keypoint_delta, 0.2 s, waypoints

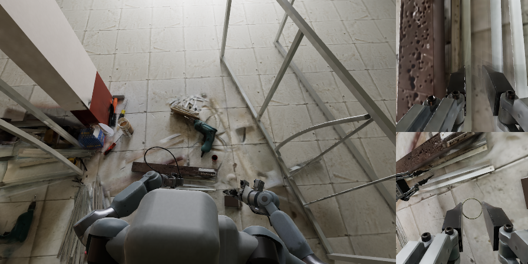R 153 1249 238, -55 79 28, 76 61 -22, 23. L -100 1404 343, 48 85 22, -8 29 -95, 19. Camera 1428, 0 90 44, 100 0 0

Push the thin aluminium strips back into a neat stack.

R500500500503503499496497501 L497496508499501486498506487
